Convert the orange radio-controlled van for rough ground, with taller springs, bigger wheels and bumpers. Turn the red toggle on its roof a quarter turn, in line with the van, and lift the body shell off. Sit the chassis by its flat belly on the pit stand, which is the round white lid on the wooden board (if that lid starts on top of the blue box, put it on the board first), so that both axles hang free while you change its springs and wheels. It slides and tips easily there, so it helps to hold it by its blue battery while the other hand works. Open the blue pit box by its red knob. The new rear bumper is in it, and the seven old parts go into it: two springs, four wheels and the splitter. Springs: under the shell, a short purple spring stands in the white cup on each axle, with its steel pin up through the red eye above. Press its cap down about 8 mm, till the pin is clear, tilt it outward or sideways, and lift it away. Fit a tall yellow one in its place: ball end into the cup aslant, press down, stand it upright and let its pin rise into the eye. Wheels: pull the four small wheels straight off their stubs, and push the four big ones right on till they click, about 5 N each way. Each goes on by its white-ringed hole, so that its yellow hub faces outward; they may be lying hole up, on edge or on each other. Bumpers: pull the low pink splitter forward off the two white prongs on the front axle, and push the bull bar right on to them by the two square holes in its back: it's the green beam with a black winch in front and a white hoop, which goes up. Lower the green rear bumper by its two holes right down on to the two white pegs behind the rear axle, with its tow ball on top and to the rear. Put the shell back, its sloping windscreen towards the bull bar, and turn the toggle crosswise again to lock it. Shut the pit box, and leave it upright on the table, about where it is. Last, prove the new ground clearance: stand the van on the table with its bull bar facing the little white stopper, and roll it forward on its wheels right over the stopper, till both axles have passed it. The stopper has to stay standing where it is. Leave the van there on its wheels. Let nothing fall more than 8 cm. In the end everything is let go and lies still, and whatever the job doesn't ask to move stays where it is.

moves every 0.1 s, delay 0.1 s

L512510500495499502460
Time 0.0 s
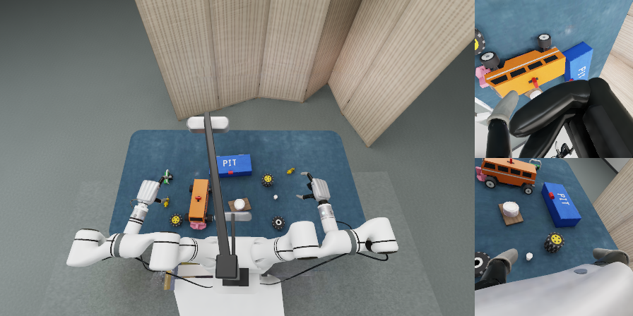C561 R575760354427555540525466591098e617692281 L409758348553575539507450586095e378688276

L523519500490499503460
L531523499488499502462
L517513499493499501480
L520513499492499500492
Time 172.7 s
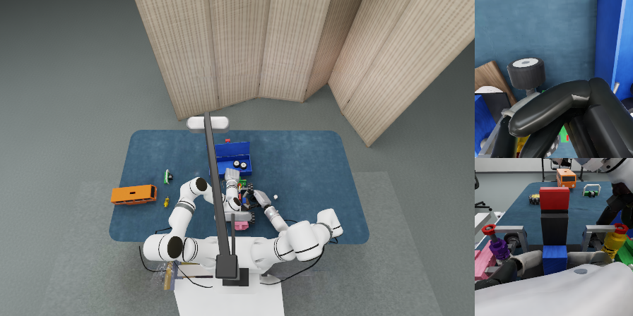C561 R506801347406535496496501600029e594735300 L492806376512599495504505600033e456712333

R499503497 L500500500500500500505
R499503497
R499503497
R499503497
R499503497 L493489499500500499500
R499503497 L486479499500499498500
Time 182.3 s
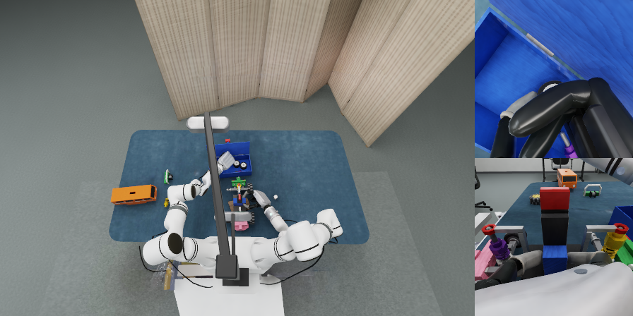C561 R506801347406535496496501600029e594735300 L478811410493596526572487569043e443722330

R500503498 L501501499500500500515e496501499
R500503498 L502500500500501500505e495502499
R500503498
R500503499
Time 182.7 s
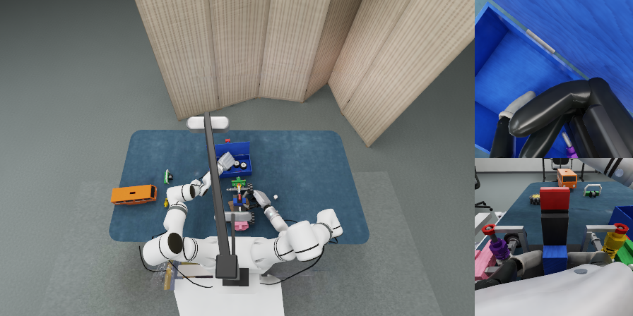C561 R506801347406535496496501600029e594735300 L478812410492596525572488568048e442722330

R500503499
R500503498
R500503498
R500503498
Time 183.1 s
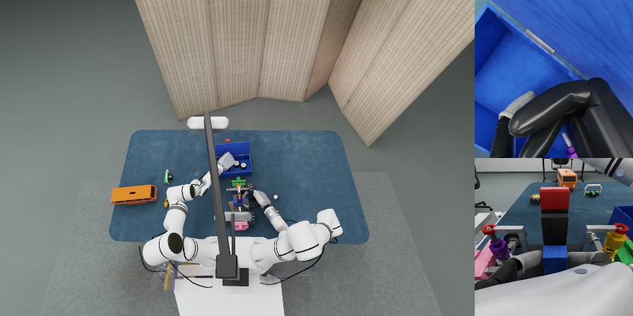C561 R506801347406535496496501600029e594735300 L478812410492597525572488568048e442722330

R500503498
R500503498
R500503499
R500503499
R500503498
R500503498
R500503498
R500503498
R500503499
R500503498
R500503498 L499476499
R500503498 L498453497
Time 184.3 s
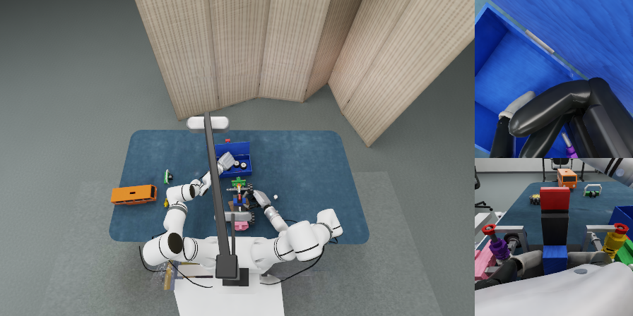C561 R506801347406535496496501600029e594735300 L478811409491597525572489568049e442720331

R500503498 L492457491501496499500
R500503499 L483481478500494501500
R500503499 L480497468497493501500
R500503498 L488495483499495500500
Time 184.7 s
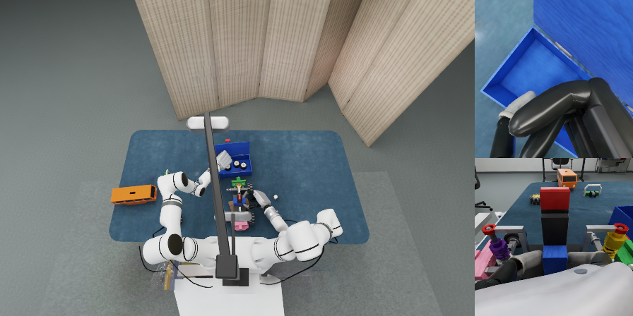C561 R506801347406535496496501600029e594735300 L472799403488596524569490572049e437705336

R500503498 L487496484500496501539
R500503498 L482496477500495502539
R500503498 L477497471499494502519
R500503499 L483498482499496501506
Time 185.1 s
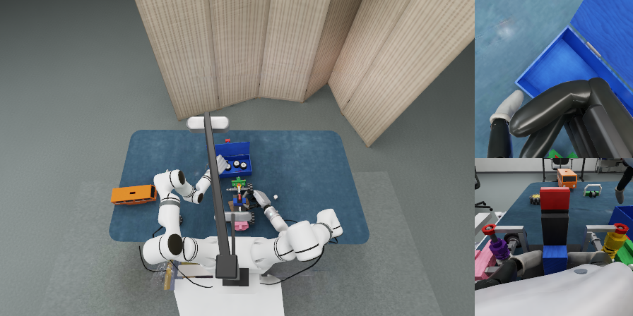C561 R506801347406535496496501600029e594735300 L466797394484596523564492577083e435702337

R500503499 L483499482499496501500
R500503498 L479499477500495502500
R500503498 L475502471499495502500
R500503499 L484501482499497501500e488504497
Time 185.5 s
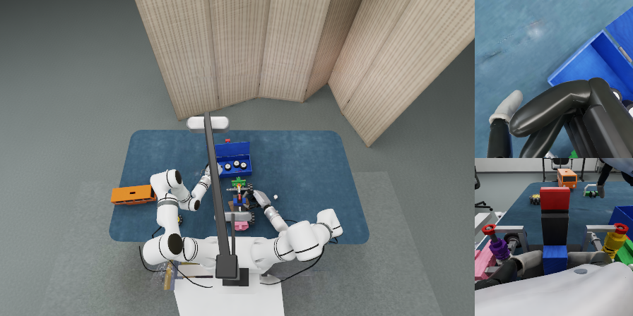C561 R506801347406535496496501600029e594735300 L459797385481596521559494580085e431701336

R500503498 L483502482500497501500
R500503498 L481502477
R500503499 L476505470499497501500
R500503499 L484504480
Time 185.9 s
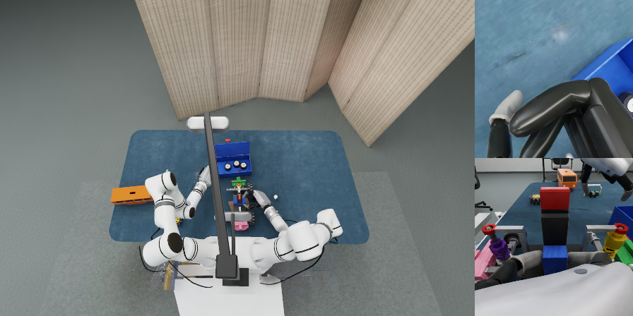C561 R506801347406535496496501600029e594735300 L451797377479596520556495583085e426704335

R500503498 L486505480
R500503498 L482505476500499501500
R500503498 L476508470499497501500
R500503499 L485505480
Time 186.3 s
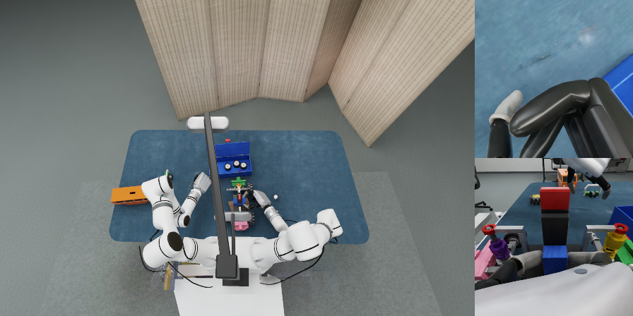C561 R506801347406535496496501600029e594735300 L443799368477595519554496584085e422708332

R500503499 L484505480499499501500
R500503498 L481505476
R500503498 L476508470499498501500
R500503499 L485505480
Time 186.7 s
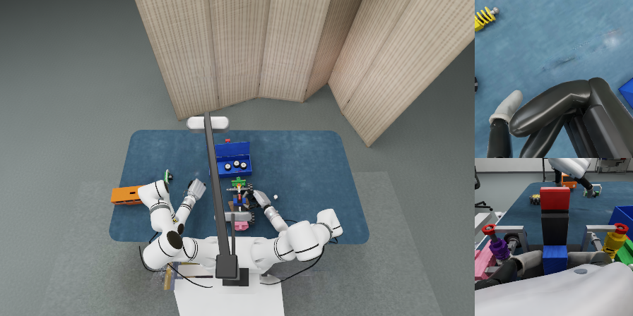C561 R506801347406535496496501600029e594735300 L437801360476595519553497585085e417712329

R500503499 L486504480
R500503498 L482505476500499500500
R500503498 L476508470499497501500
R500503499 L485504481
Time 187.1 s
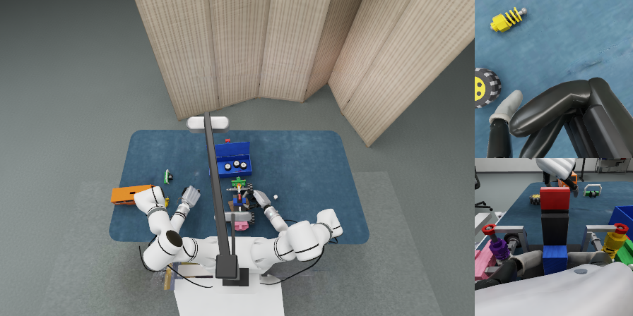C561 R506801347406535496496501600029e594735300 L428803349475595517551498586085e412718324

R500503499 L485504481
R500503498 L481505477500499501500
R500503498 L478507472
R500503499 L486504481e482506481
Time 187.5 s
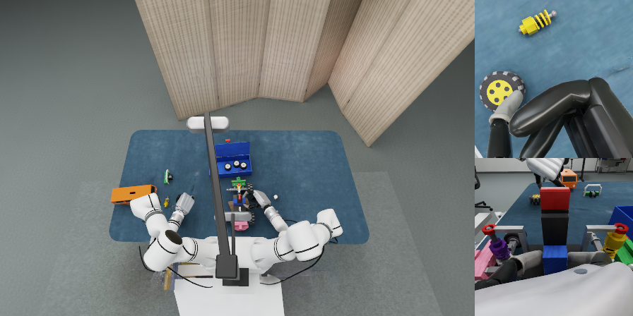C561 R506801347406535496496501600029e594735300 L421805341473595516549499587085e407722318

R500503499 L488504484500499500500e482503482
R500503498 L487503486
R500503498 L489503486500498501500
R500503498 L491502489
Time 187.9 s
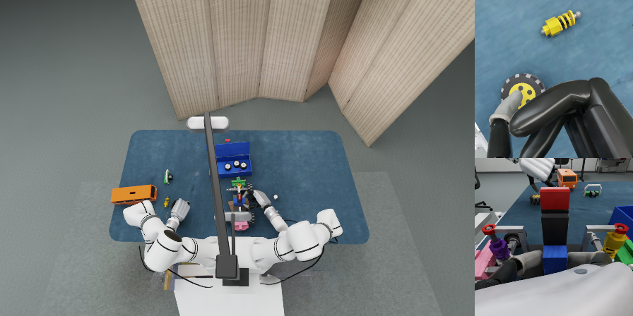C561 R506801347406535496496501600029e594735300 L416807334473595516548499588085e401724312

R500503499 L494502491e490500489
R500503499 L495502492e489498490
R500503498 L494501494
R500503498 L495501495
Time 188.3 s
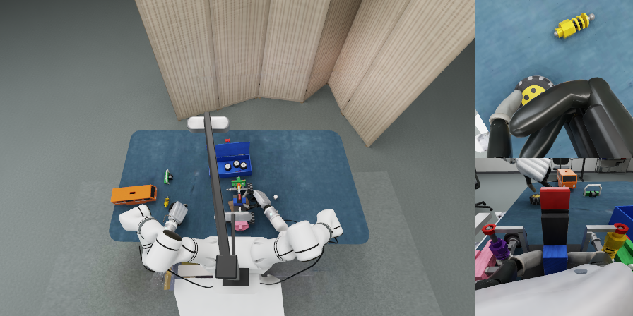C561 R506801347406535496496501600029e594735300 L413807330472595516547499588085e398725307

R500503499 L495501494
R500503499 L495501494499499500500
R500503498 L497501496e493497493
R500503498 L498500498e494497494
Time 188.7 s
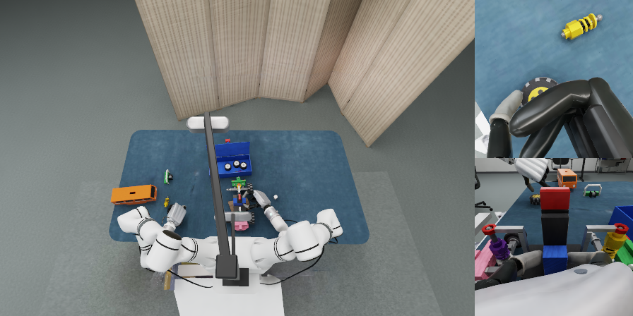C561 R506801347406535496496501600029e594735300 L412808328472595515547500588085e397725306

R500503499
R500503499
R500503498
R500503498
R500503499
R500503499
R500503498
R500503498
R500503499
R500503499
R500503498
R500503498
R500503499 L501504493
R500503499 L501507487
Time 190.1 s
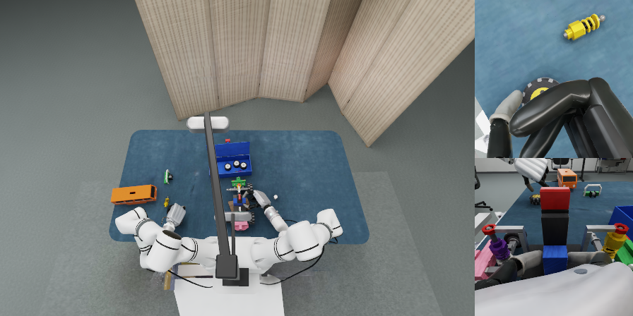C561 R506801347406535496496501600029e594735300 L411808328472595515546499589085e396725304

R500503498 L501509485
R500503498 L500506490
R500503499 L501506496
R500503499 L501507499e497502491
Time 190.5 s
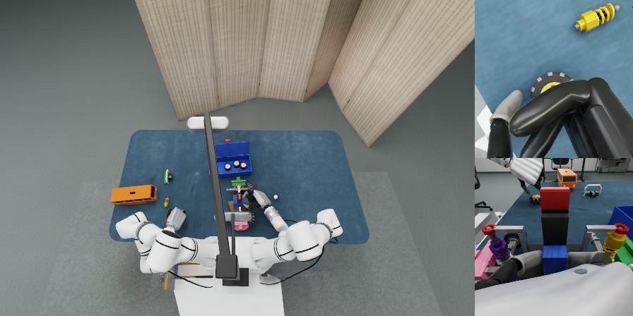C561 R506801347406535496496501600029e594735300 L411811323472595515546500589085e396728300

R500503498 L500509499e497502491
R500503498 L499508500
R500503499 L500508500
R500503499 L501509499
